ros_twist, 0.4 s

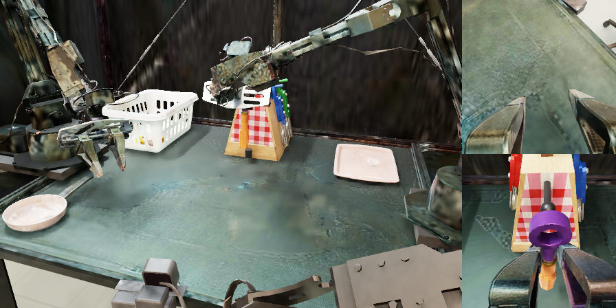R 133 5 171, 88 4 -46, 5 -100 0, 13. L -130 213 90, -46 -65 -60, -85 52 9, 41. Camera -727 -251 432, 87 29 -40, 32 -95 0

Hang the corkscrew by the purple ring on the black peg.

right_twist: {linear: {x: 0.043, y: 0.001, z: -0.005}, angular: {x: 0.01, y: 0.00, z: 0.00}}
right_gripper: {position: 0.000}
left_twist: {linear: {x: 0.000, y: 0.000, z: 0.000}, angular: {x: 0.00, y: 0.00, z: 0.00}}
left_gripper: {position: 0.042}
